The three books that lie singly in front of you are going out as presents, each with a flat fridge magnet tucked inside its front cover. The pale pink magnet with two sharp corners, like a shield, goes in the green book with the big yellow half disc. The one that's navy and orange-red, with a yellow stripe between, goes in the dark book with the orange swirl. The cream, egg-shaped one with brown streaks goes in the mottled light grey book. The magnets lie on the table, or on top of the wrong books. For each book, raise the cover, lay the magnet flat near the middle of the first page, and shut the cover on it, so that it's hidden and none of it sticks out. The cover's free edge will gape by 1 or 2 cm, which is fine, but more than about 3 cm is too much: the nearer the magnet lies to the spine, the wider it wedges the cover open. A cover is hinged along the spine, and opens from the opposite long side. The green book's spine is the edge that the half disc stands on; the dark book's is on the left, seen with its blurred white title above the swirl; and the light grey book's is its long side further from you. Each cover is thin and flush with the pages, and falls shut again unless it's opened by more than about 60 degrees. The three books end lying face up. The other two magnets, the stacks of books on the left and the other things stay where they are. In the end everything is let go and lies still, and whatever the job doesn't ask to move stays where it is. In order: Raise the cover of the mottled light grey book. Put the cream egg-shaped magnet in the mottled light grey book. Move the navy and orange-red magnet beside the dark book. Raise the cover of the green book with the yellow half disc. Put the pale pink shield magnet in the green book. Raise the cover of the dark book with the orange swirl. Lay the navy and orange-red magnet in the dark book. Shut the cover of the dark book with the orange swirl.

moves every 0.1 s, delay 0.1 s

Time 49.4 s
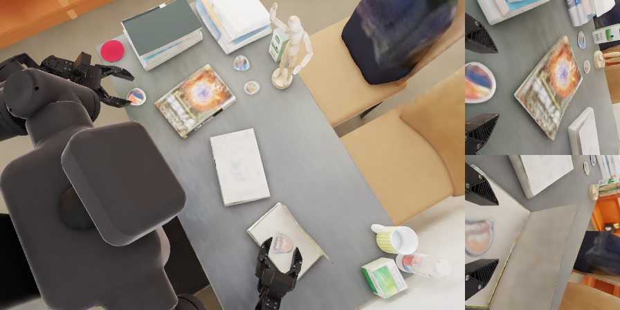C577 R539750241531558576593500462074e451679150 L419753363582557497497500400082e350666301

R508483504492506491511
R507478507491506489515
R505479508491506490510
R506478508491507490513
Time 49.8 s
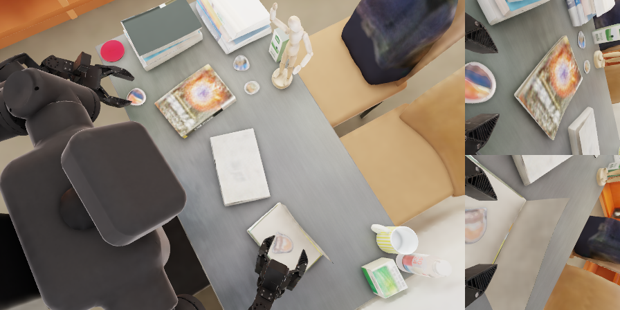C577 R543744241544562565588483456088e449678150 L419753363582557497497500400082e350666301

R507478509492506490509
R507477511492506490513
R507478510491506490509
R512481518496502495506
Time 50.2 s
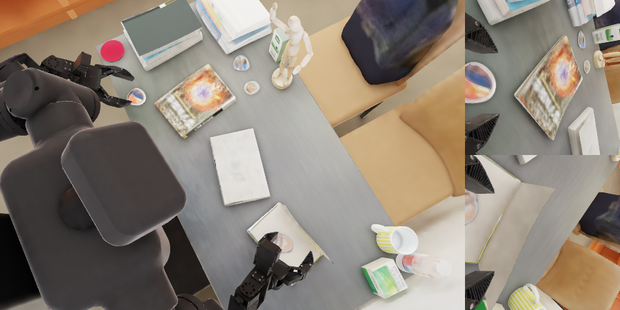C577 R547736242560563549579463451102e451681152 L419753363582557497497500400082e350666301

R519486523
R525493521
R524501520
R515511513
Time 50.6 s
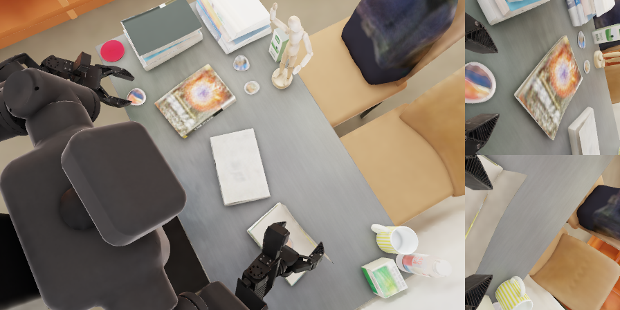C577 R554733250562562548578461451106e460689156 L419753363582557497497500400082e350666301

R508515507
R491509494501501500482
R478500483500501500482
R472505478500500500486
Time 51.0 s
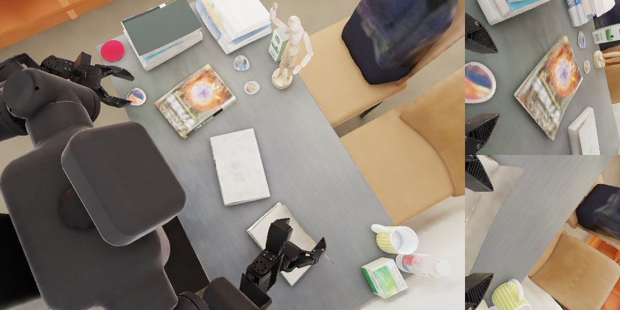C577 R555736251562561548577460450103e462691158 L419753363582557497497500400082e350666301

R472512478500500500494
R473521476
R474523477
R475525478
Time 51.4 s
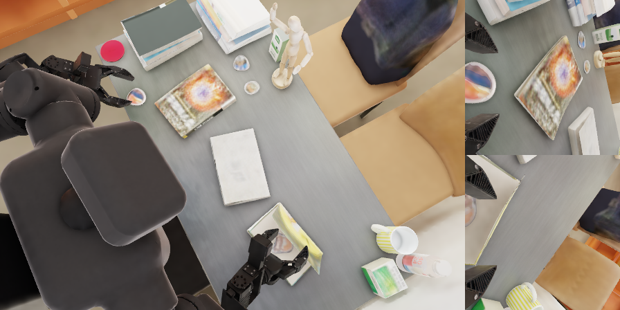C577 R544740243563560549577460450089e448679151 L419753363582557497497500400082e350666301

R475526479
R479530481
R483531484
R490521491
